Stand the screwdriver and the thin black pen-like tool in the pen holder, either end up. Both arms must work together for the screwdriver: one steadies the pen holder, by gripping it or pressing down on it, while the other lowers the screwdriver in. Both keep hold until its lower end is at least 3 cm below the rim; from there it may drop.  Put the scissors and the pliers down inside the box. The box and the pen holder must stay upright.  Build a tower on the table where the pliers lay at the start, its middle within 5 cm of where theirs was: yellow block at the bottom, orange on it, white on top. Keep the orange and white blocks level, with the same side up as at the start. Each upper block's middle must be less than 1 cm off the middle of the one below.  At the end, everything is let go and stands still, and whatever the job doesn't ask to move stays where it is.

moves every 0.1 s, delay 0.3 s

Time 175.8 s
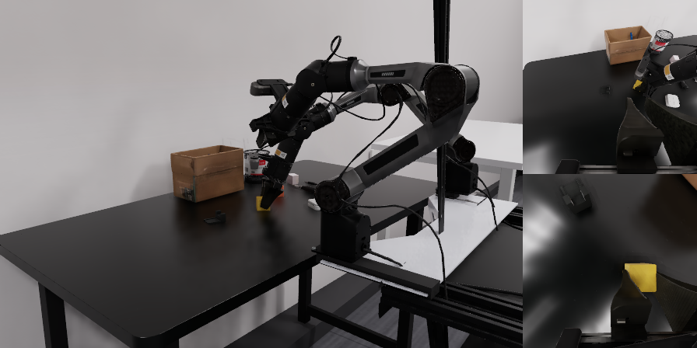C513 R503598556463593496492501600035 L503548516458566562583499556024

hold
hold
hold
R501494499
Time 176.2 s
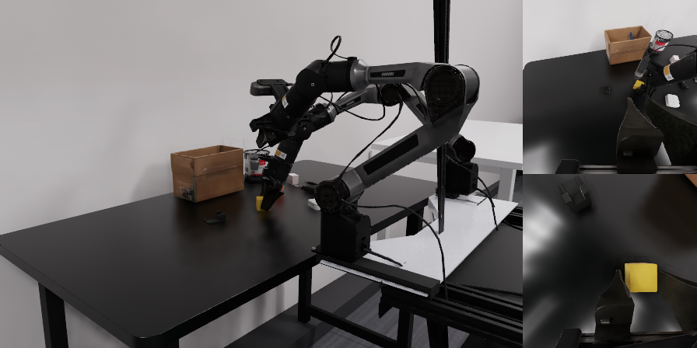C513 R503599556463593497492500600051 L503548516458566562583499556024

R501489499
R503475501
R505463502
R507457514500500500510
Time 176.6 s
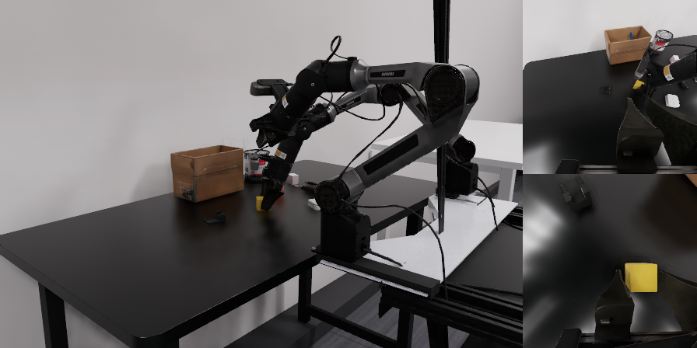C513 R503598555463593496491500600051 L503548516458566562583499556024

R508457525500500500510
R510468537500500500505
R512479544
R514488545
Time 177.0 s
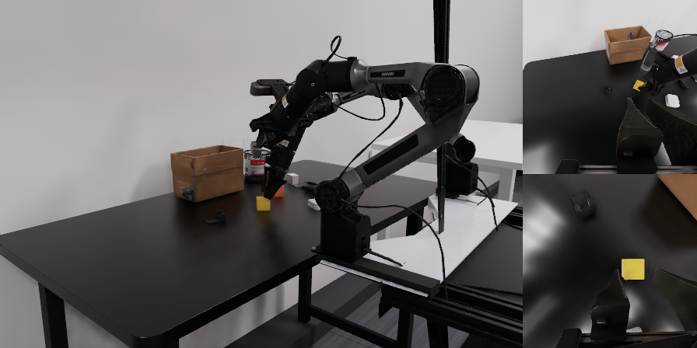C513 R505588557463593496490500600058 L503548516458566562583499556024

R510493530
R510492529
R512490532
R514488538500499501500
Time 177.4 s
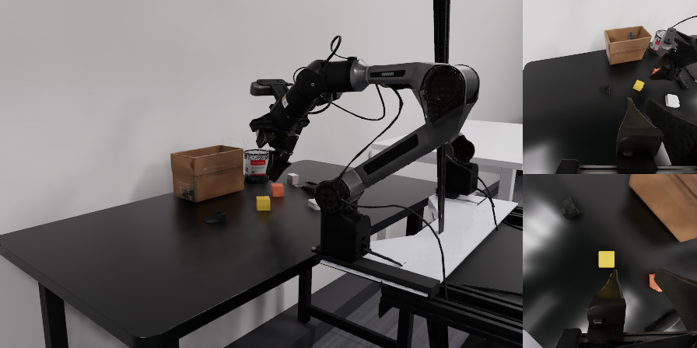C513 R508581570464593496490500600061 L503548516458566562583499556024

R509490529
R508495526
R508500524
R507502523
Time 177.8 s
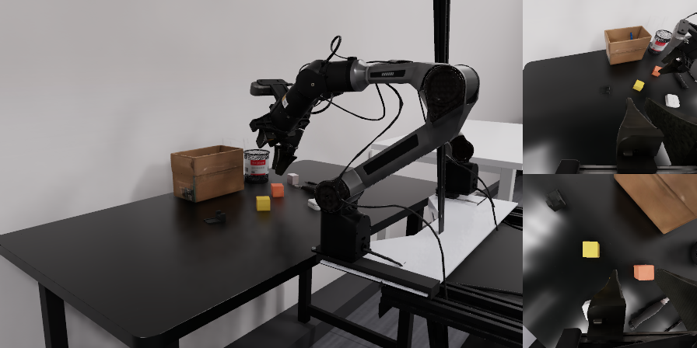C513 R513579580465594496490501599061 L503548516458566562583499556024

R503506517
R499509509
R497510505
R497511504
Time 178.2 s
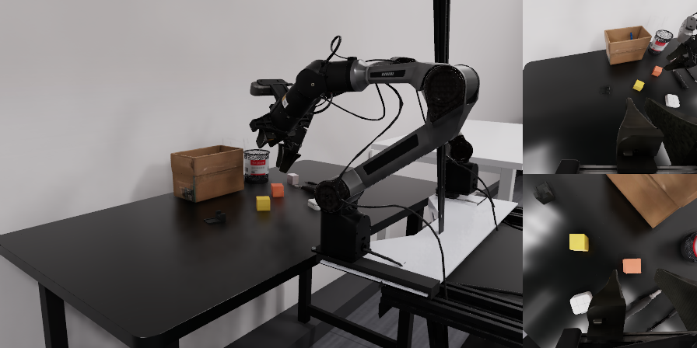C513 R516580587465594495489501599061 L503548516458566562583499556024

R498512504
R499511504
R499510504
R499511503
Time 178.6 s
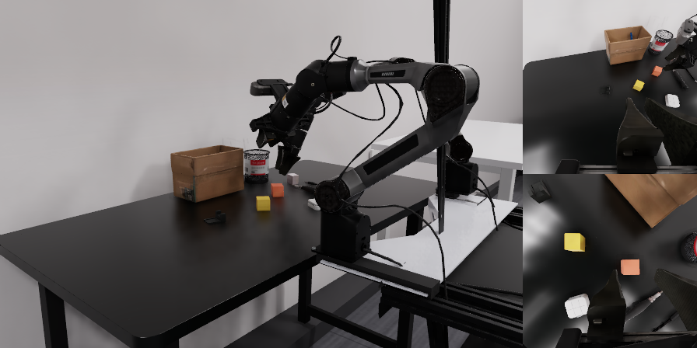C513 R515583588464593495488500599061 L503548516458566562583499556024

R498511503
R499508503
R500505503
R500503503
